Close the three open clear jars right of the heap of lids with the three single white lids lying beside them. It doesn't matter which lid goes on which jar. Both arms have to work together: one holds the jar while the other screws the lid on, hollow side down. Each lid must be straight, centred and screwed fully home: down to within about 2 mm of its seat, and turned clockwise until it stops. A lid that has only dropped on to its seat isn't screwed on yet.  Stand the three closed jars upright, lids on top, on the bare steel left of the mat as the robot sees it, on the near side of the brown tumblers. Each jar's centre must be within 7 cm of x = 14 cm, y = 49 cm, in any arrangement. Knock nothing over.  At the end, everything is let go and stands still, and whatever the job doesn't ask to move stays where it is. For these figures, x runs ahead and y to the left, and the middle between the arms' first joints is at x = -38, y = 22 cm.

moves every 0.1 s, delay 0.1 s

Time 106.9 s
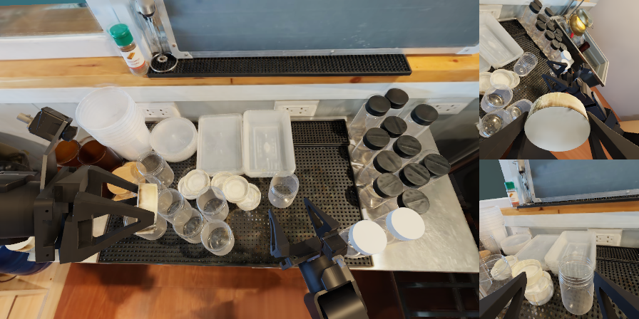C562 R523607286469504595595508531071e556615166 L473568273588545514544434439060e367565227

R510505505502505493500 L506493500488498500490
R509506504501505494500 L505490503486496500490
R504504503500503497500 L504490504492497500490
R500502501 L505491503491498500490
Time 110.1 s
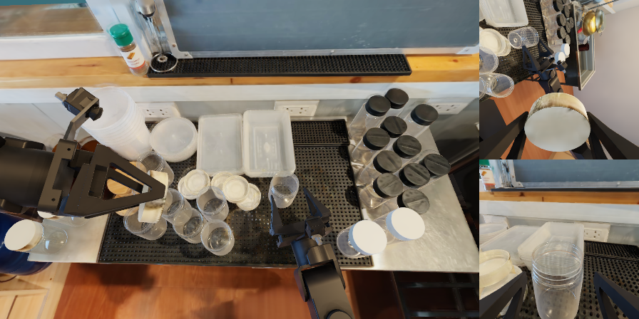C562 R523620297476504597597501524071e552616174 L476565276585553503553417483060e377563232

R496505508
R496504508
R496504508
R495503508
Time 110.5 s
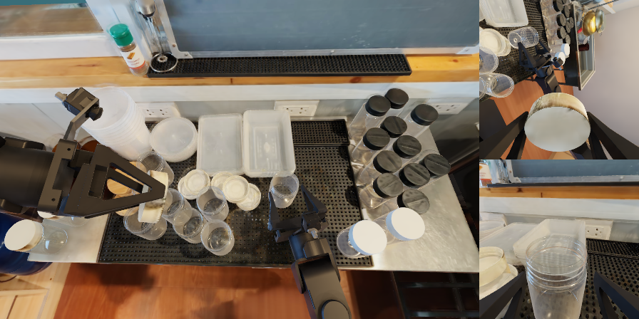C562 R523623299476505597597501524071e550616177 L476565276585553503553417483060e377563232

R495502507
R495503507
R495502507
R496500505
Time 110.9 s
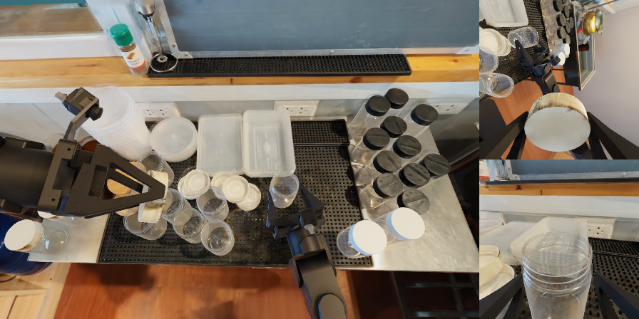C562 R522625301476505597597501524071e550615179 L476565276585553503553417483060e377563232

R497498503
R497497502
R497497502
R497496502
R497496502
R497496502
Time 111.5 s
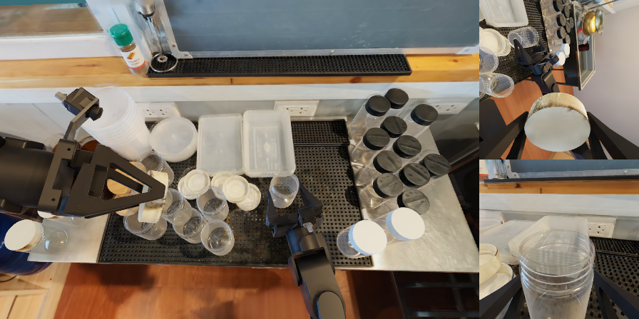C562 R522625302476505597597501524071e549615180 L476565276585553503553417483060e377563232

R498497501
hold
hold
hold
R500500500500500500470
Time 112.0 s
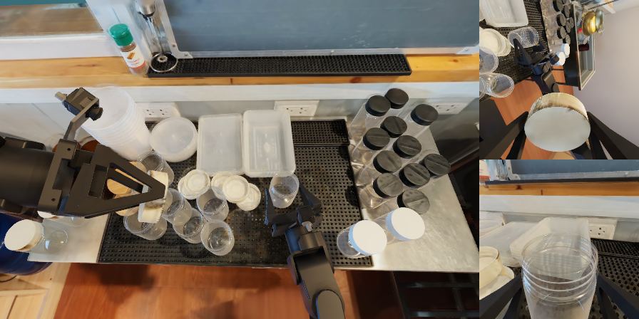C562 R521625302476504597597501524072e549615180 L476565276585553503553417483060e377563232

R500500500500500500470
R500500500500500500482
R500500500500500500486
R500500500500500500486
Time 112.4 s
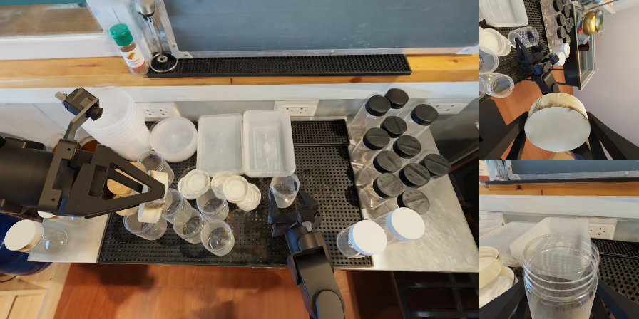C562 R521625302476504597597501524057e549615180 L476565276585553503553417483060e377563232

R500500500500500500486
R501494499
R501488498
R502474495502500499490
R504464491502501498490 Le503507499
R504470492 Le504508499
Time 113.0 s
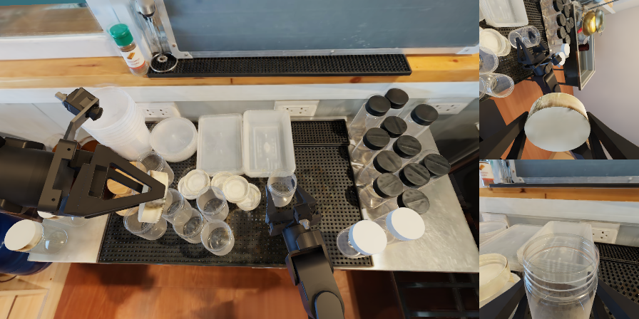C562 R519620302475505597597500525057e549615180 L475564276584553503553417482060e377563232

R506475489505505495490
R506480486505509491490 L500505499
R495480482506509488490 L498505500
R489478484508510487490 L498504500
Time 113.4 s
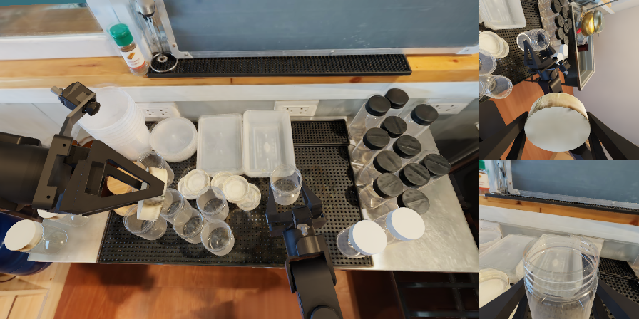C562 R521609299485502599598488515057e548616177 L476563276585553503552417482060e378564232

R481481484507509488490 L499503500497498500490
R479486483506509488490 L499501501495496500490
R483486483507510488490 L502499499490494499490
R485487485506510488490 L505498498486492498490
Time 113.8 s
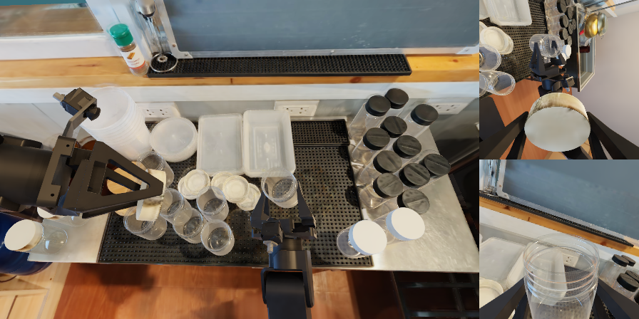C562 R518601294502492600594466495057e544619176 L475565276584554503554416490060e379565232

R483487485506509488490 L506498499485491498490e520515502
R485487485506509488490 L505499500484491498490e522517502
R486488485506510488490 L506499499484491497490
R486489485506510488490 L504499501484490498490
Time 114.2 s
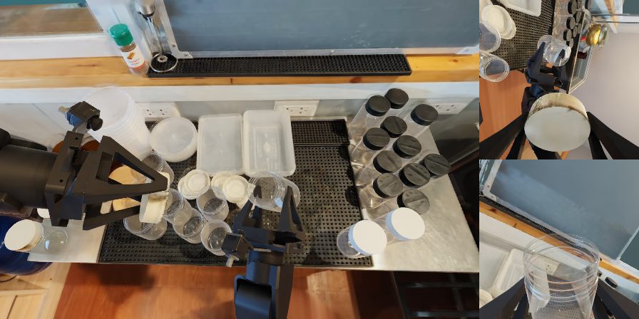C562 R513593289516480597583449476057e538621176 L476565276584554503553417516060e385569233

R485489486505510488490 L503499502485490498490
R487490486505510488490 L506500501485491497490
R487490487505510488490 L513505501489495498490
R488492488505510488490 L517508502494497498490
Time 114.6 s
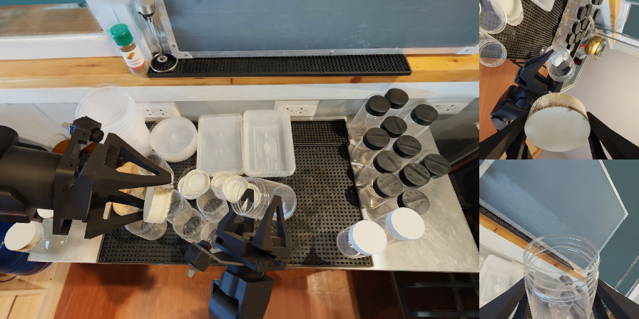C562 R507584283527464589563436456057e532623177 L478565276585553503548422540060e393573233

R492499494502506494490 L511508502497498499490
R494501496501504496490 L509508501
R495498495501505494490 L508508503
R493498495501504495490 L510507502
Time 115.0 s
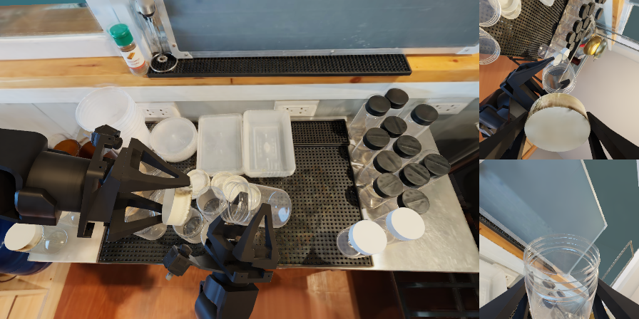C562 R505581280530458586553433448057e529623177 L482568276585553503547423543060e397576233

R494498497501503497490 L511506501
R496500498500502497490 L507506502
R496501498500501498490 L505505502
R495499498501501499490e493502498 L505505502
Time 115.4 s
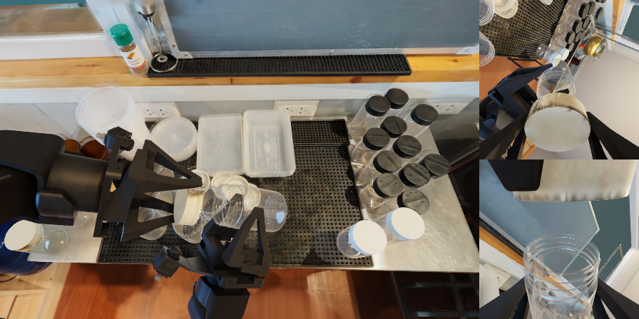C562 R502580279531455583547431445057e526624178 L485570276585552503546423543060e400577233

R493499499500501499490e491502499 L506505501
R495500499499502500490 L506506501
L504505500
R502502500 L502504501
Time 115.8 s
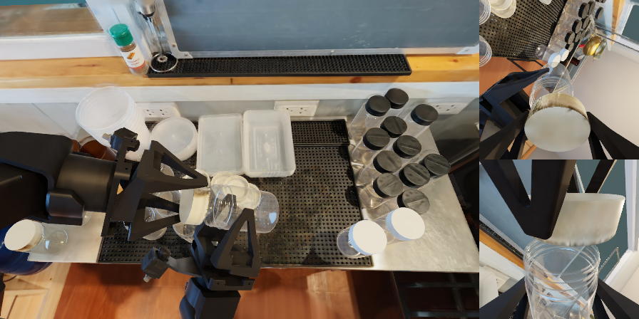C562 R500579278532454583545431444057e524624178 L487570276585552503546422543060e401577233

R502502500 L501503501
R502502500 L501503500
R502502500 L501502500
R502502500 L501502500
R501502500 L501502500
hold
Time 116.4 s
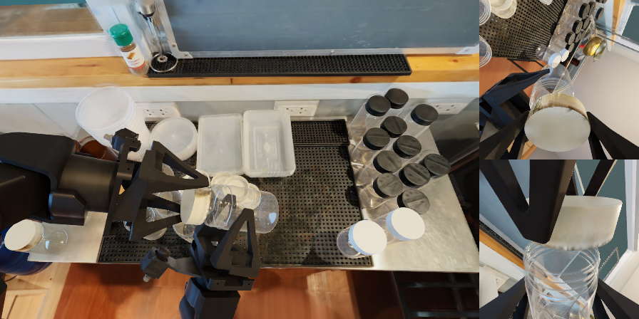C562 R499579278532454583545431444057e524624178 L487571276585552503546423544060e401578233

hold
hold
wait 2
L501502499499501501490
L501504499
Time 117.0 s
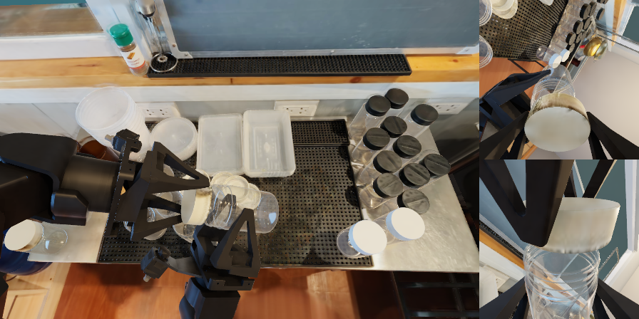C562 R499579278532454583545431444057e524624178 L487572276585553503547423544060e401578233

L500504499499501501490
L500504499500502501490
L502504500
L501503501
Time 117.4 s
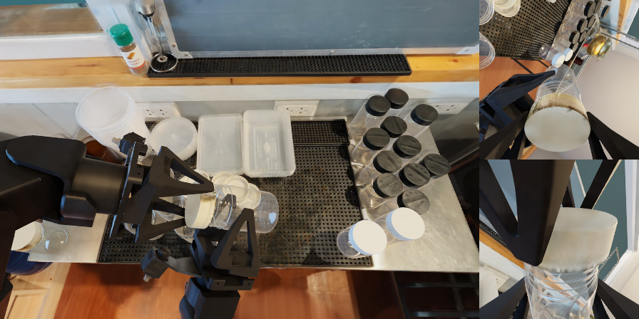C562 R500579278532454583545431444057e524624178 L488574276584554500549424543060e401577233

L502502502
L504502501
L506503500
L506504499
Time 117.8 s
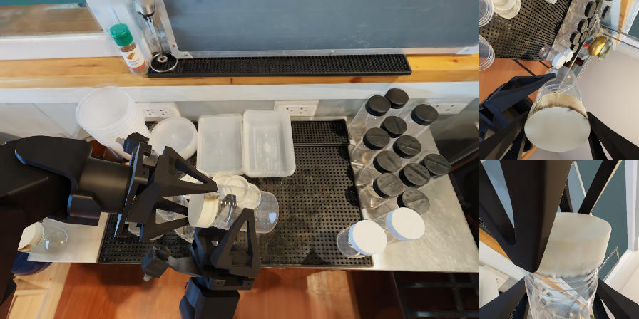C562 R500579279532454583545430444057e524624178 L489575276584554501549424543060e402577233

L506505499
L506505499
L507505499
L507505499
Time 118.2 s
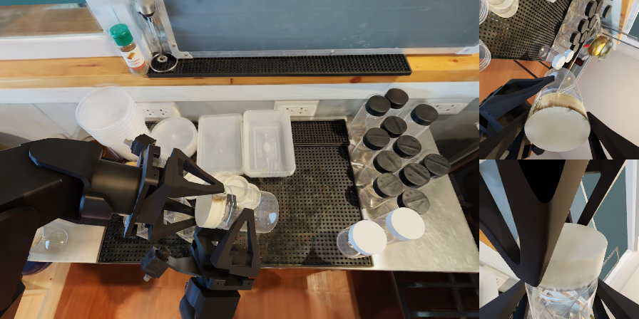C562 R500579279532454583545430444057e524624178 L492576276584554501548424543060e404578233

L507506499
L508507499
L509508498
R498498499 L510509497
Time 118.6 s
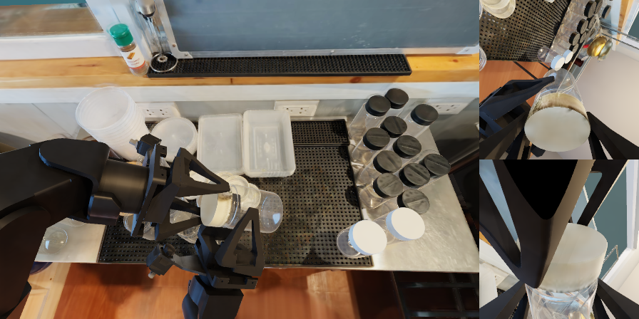C562 R502580279534455583544430444057e524624178 L493576277584554501548424543060e405578233

R497498499 L500500500500500500490
R495497498 L500500500
R494497498
R494497498
R494497498 L500499500514509500490
R495497498 L500499500528518501490
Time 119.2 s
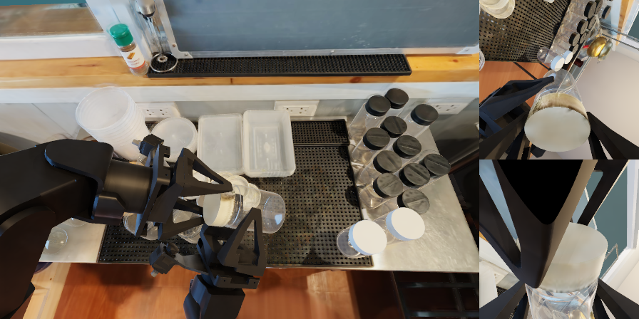C562 R503580279535455582544430443057e524624177 L494576277586552500548420536060e403577233

R492497499501497499490 L496501500534520504490
R493496498502498499490 L497501498534520504490
R494495498 L497500499533520503490
R494496499 L497501499532520503490
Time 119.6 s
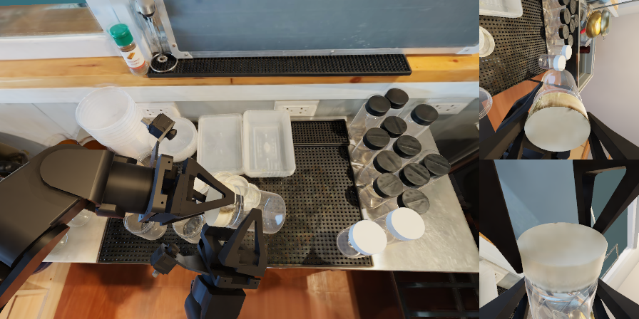C562 R502581279534455583544430444057e524624177 L494577277585552501551417478060e394573234

R494496499 L497500500532520503490
R496496499 L498501500532521502490e492495500
R497496500 L498500501532520502490e495496500
R498496500 L498500501530519501490
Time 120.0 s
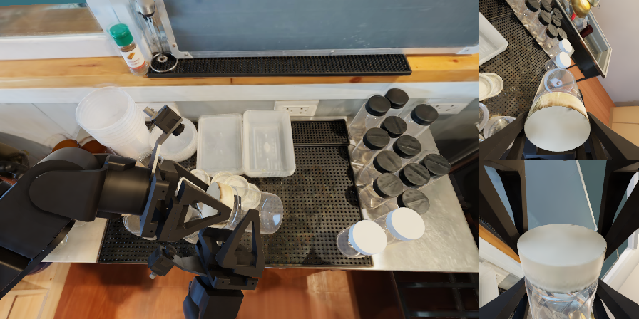C562 R501580278533454583545431444057e524624177 L494576276585553501537442427060e390570234

R498498500 L498499502531519502490
R500498501 L497501502532520503490
R502497501 L498499503532520502490
R502498501 L498500503531520502490
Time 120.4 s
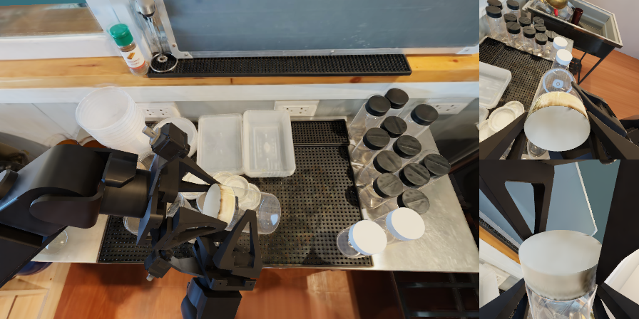C562 R500580278533454583545430444057e524624177 L494577276585553501514479403060e389567235

R502498501 L498500503531519502490e504488505
R502499500 L498500502531519502490e505490504
R503498500 L502496502530520500490
R502499500 L500497503530520501490
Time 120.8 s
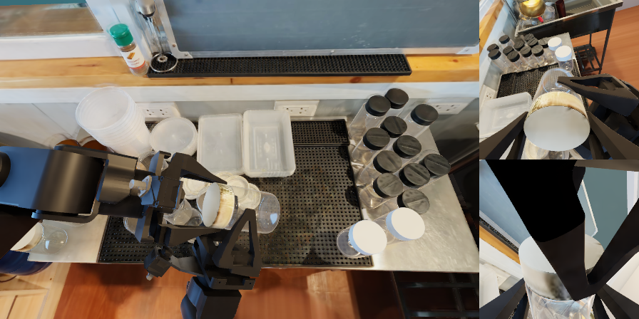C562 R500580279532455583545430445057e524624178 L494577276584554501480534408060e391562237

R502498500 L501495502530519501490
R501497499 L499495501531519500490
R501496498 L498494499532520501490
R499496498 L497495497533521502490
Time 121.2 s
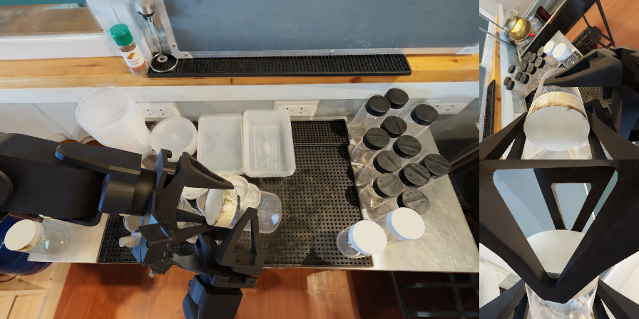C562 R501581279533455583544430444057e524624178 L495578276585552500458569441060e391557238

R497496498 L495497497534521503490
R497497498 L495499497533521503490
R497500499 L500500500500500500490
R497501499 L500500500500500500490
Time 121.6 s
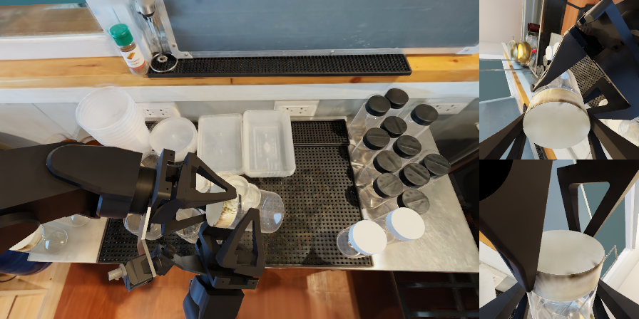C562 R501579279533453582544431443057e524624178 L494576276585553501449582472059e388551239

R500503500 L501498503509506499490
R500504499 L500499499504502500490
R498503499 L498499499
R498503499 L498498499
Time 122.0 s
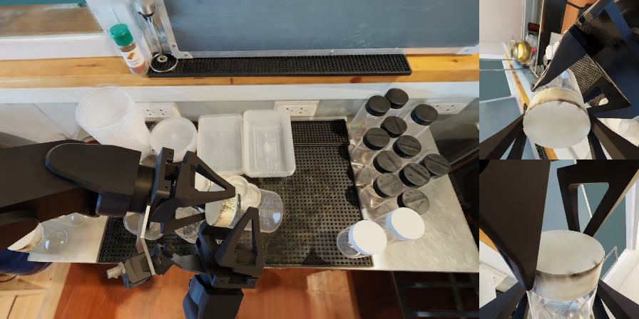C562 R501579279533454582544430443057e525624178 L495577277585552500449584481059e388550239

R498503499 L498498500
R498503499 L498498500505502500490
R498503499 L498498500509505500490
R498503499 L500500500500500500490
R498503499 L500500500500500500490
R498501499 L501496500
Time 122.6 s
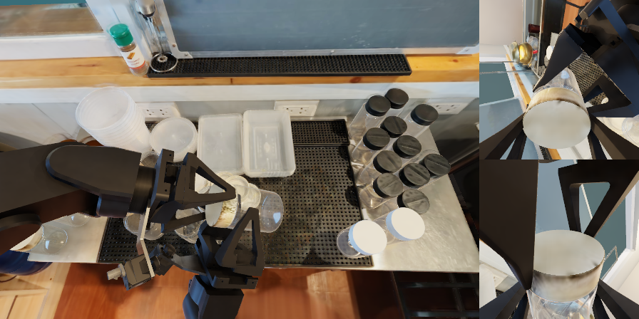C562 R501579279533454582544431443057e525624178 L495577277586551500449585485059e388550239

R498501500 L501496500
L500496500
R498501500 L500496500
R498501499499499500526 L500496500
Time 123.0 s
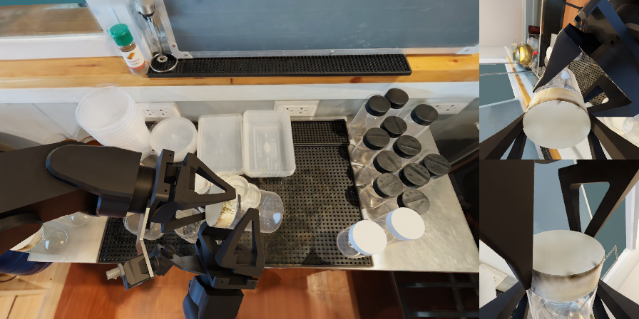C562 R501579279533454582544431443057e524624178 L495577277586551500449585486059e388550239

R498501500499499500526 L500497500
R500502500500500501520 L500497500
R507505502 L500497500
R505506503 L500497501
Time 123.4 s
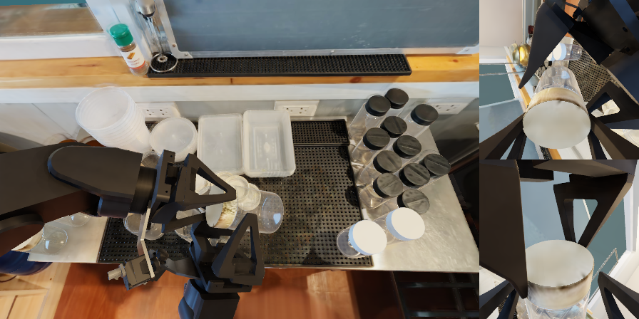C562 R499578278531452582545432443081e524624178 L495577277586551500449585486059e388550239

R503505502 L499498501
R502503502
R500506494 L491493500500499501490
R497509486 L482488501499498502490
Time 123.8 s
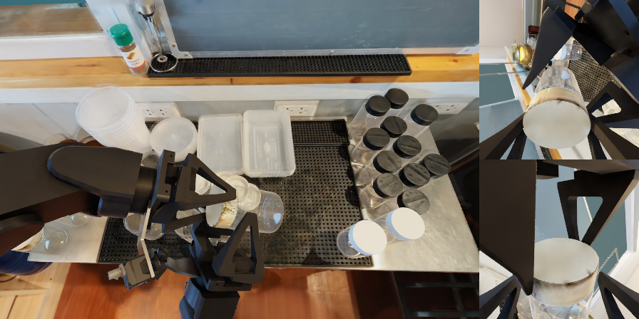C562 R499578278531453582545431443081e524625176 L495577276586551499449585485059e386549238

R492516475 L472484500499496505490
R488518468 L464483503499494507490
R487516470 L468484501500495505490
R487511475 L468491498498493508490
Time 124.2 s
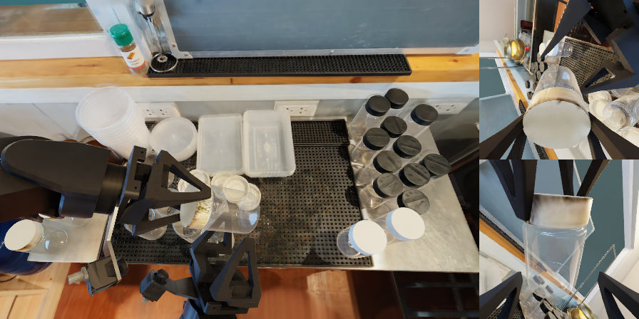C562 R498585270533454582544430443081e523627170 L485574276581558502444580480059e381545237

R490507479 L464499495496491512490
R493503486 L475496498499494507490
R495501493 L474494499498494507490
R497497496e505499501 L468500496496491511490
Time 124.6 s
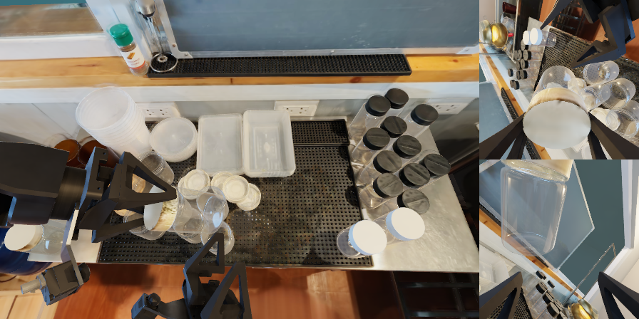C562 R495588264532454583544430444081e522628164 L473575274571570506435569467059e375542235

R497497497e506499502 L475497499499493508490e489496495
R496496497 L473496499498493507490
R500497498 L468500497496491511490
R500497498 L475498499498494507490
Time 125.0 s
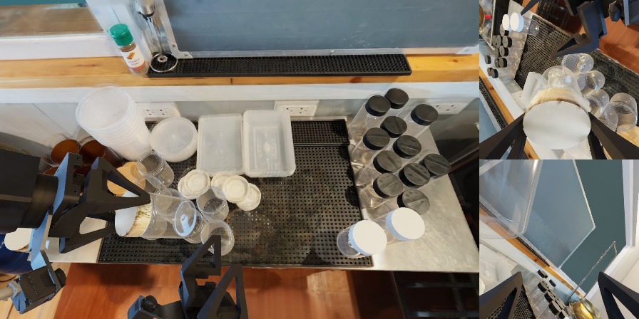C562 R494588264533455583545431444081e522628164 L461577272558581509429555456059e371539233

L473496501498493507490e488482494
L466499498496490511490e487476493
L468500504499492511490
L468504504497491509490
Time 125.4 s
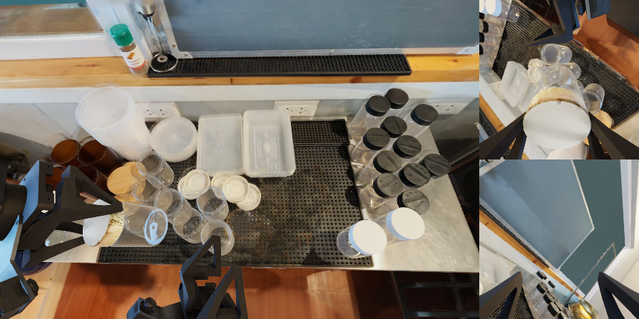C562 R494588263532454583545431444081e522628164 L453576271549587510428547449059e368535232

L465509499495490511490
L469505503497492509490e491468491
L465504504497491509490e491462489
L459506501497491513490
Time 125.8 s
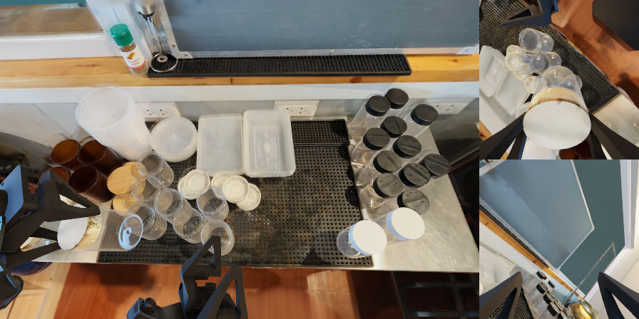C562 R494588263532454583545431444081e523628164 L443579269537593509429534439059e365528230

L465509500497492511490
L464512500496491511490
L462510498496490512490e498473491
L465506501498491510490e499473491
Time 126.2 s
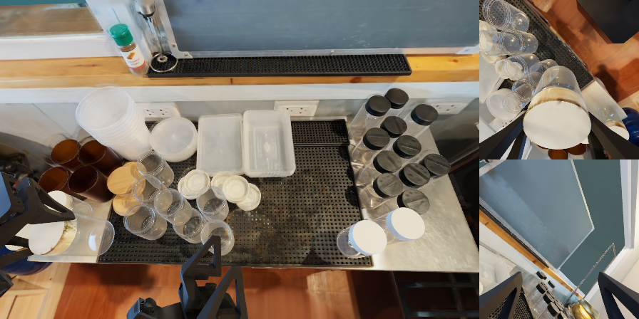C562 R494588263532454583545431444081e523628164 L430584268520598505432517429059e364518227

L463506501498492510490
Re505499502 L463510498496491510490
Re505499502 L467511498496492509490
L469514501499494506490
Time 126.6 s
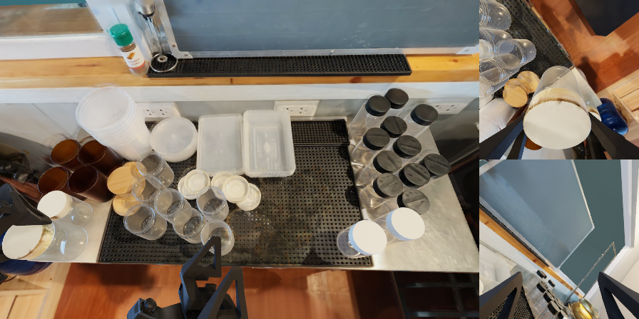C562 R494589263532454583545430444081e523628164 L417588267505600502437505422059e364512225

R501499501 L472520502499496504490e491505496
L472526500499496503490e491509497
L479533497498497502490
L483538496
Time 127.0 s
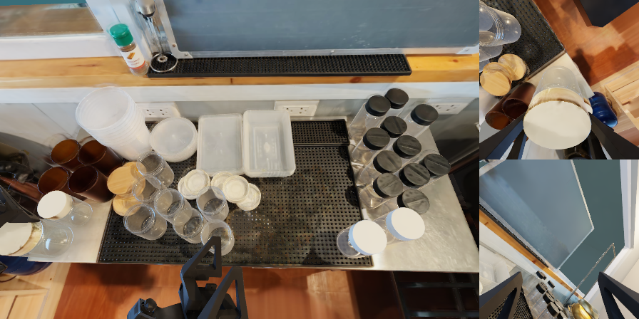C562 R494588263532454583545431444081e524628165 L408595269500600505441504420059e362514224

L490534494497499499490
L495531496
L498528501
L500522499e503509504
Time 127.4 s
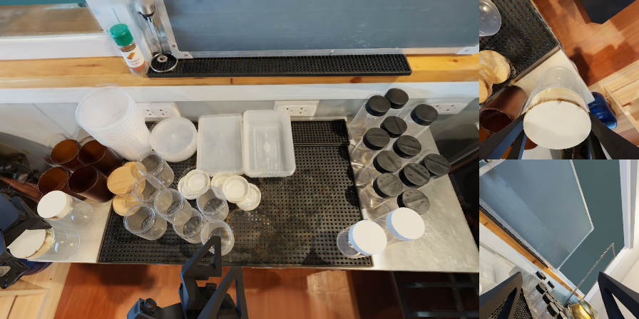C562 R494588263532454583545431444081e524628165 L406607268501600504440503420059e360521225

L497521500e505507505
L493518504
L498513504
L501514502
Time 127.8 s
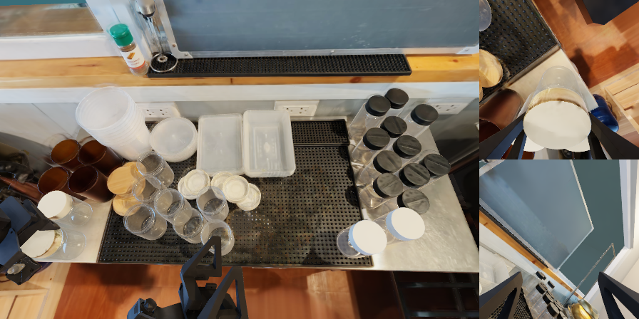C562 R494588263532454583545431444081e524628165 L404613269501600503442503419059e360524226

L501514502
L500513503
L501508502
L501507502
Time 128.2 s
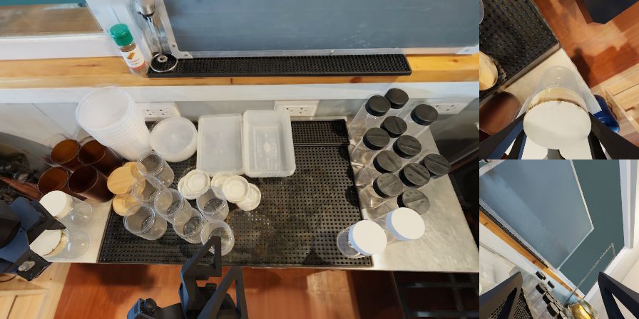C562 R494588263532454583545431444081e524628165 L403617270501600502442502419059e361527227

L502508503
L502508501
L502508500
L501507501
